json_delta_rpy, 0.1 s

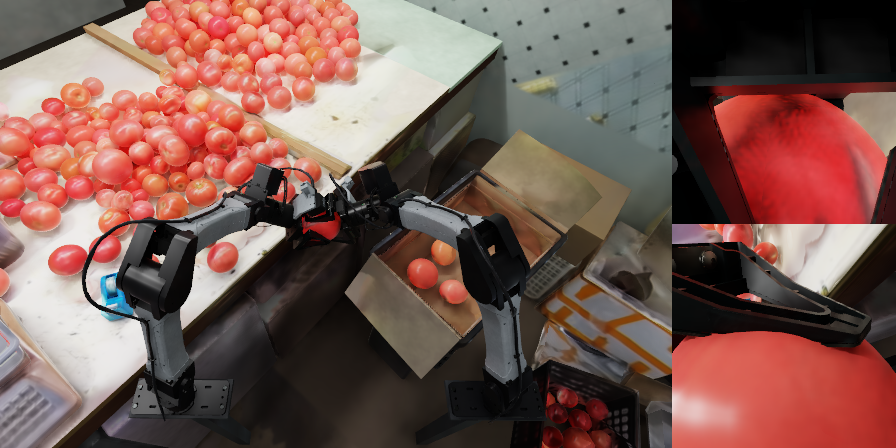R 366 54 135, -9 90 -42, 2 -42 -91, 89. L 374 44 129, 8 -85 -52, -99 -10 0, 87. Camera -165 27 923, 57 -2 -82, 0 -100 2

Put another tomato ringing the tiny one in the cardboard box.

{"right": {"position": {"x": 0.4, "y": 0.2, "z": -0.3}, "rotation": {"roll": -0.2, "pitch": -0.3, "yaw": -0.2}, "grip": 0.89}, "left": {"grip": 1.00}}
